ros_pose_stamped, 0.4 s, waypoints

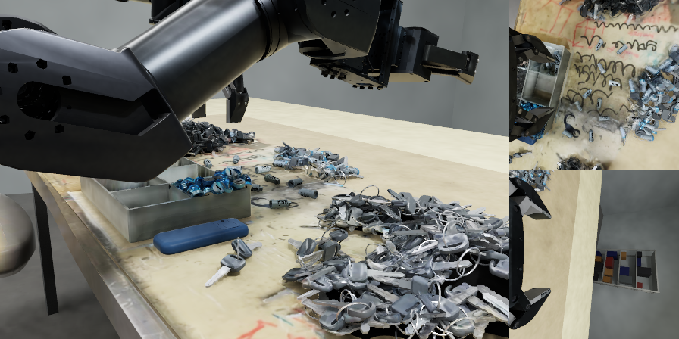R 566 -239 194, 95 11 -28, 12 -99 3, 107. L 368 24 118, -1 -1 -100, 24 -97 1, 77. Camera 6 -637 226, 54 81 -25, 83 -55 1
right_pose: {position: {x: 0.5662, y: -0.2392, z: 0.1938}, orientation: {x: -0.797, y: -0.060, z: -0.600, w: 0.024}}
right_gripper: {position: 0.1066}
left_pose: {position: {x: 0.3679, y: 0.0241, z: 0.1184}, orientation: {x: 0.992, y: 0.123, z: -0.007, w: 0.004}}
left_gripper: {position: 0.0771}

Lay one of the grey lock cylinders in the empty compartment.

left_pose: {position: {x: 0.3929, y: 0.0256, z: 0.0934}, orientation: {x: 0.967, y: 0.255, z: 0.000, w: 0.001}}
left_gripper: {position: 0.0425}
